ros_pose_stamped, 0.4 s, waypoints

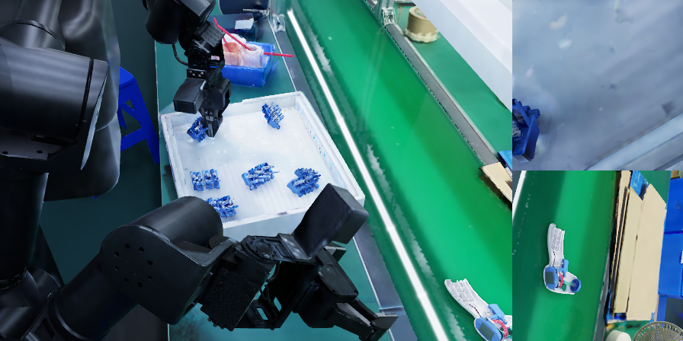R 367 -325 206, 81 22 -54, 27 -96 1, 107. L 213 251 47, 1 0 -100, -90 44 -1, 0. Camera 161 -708 780, 11 73 -67, 99 -16 -1
right_pose: {position: {x: 0.3665, y: -0.3255, z: 0.2059}, orientation: {x: -0.870, y: -0.123, z: -0.475, w: 0.058}}
right_gripper: {position: 0.1066}
left_pose: {position: {x: 0.2129, y: 0.2511, z: 0.0465}, orientation: {x: -0.528, y: 0.849, z: -0.004, w: 0.003}}
left_gripper: {position: 0.0000}

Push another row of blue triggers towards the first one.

left_pose: {position: {x: 0.2115, y: 0.2307, z: 0.0909}, orientation: {x: -0.477, y: 0.879, z: -0.003, w: 0.000}}
